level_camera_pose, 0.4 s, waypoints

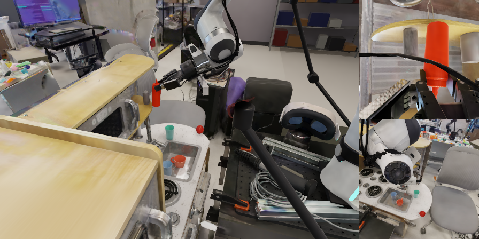R -85 345 820, -89 45 -8, 8 -3 -100, 32. Camera 747, 0 52 86, 100 0 0
R479586455411545492508497400032

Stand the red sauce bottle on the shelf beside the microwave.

R470585447411546493507500400000
